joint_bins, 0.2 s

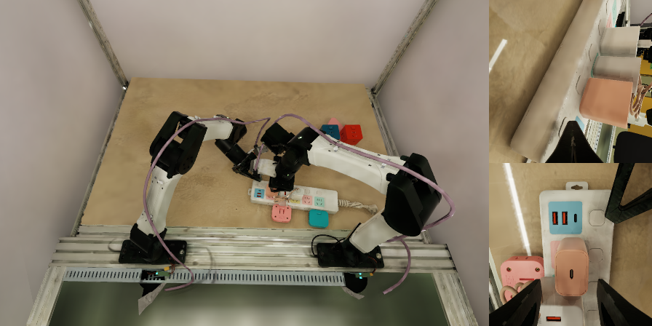R joints 47 91 67 -58 -7 -36, 198 -69 102, 0 18 -98, 99 -13 -2, 40. L joints -32 132 88 -59 62 19, 248 -22 45, -55 -70 -45, -35 -30 89, 0. Camera -157 41 838, 51 -1 -86, 1 -100 2

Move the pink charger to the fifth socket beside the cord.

129 131 120 139 128 129 109 128 127 122 136 128 125 0
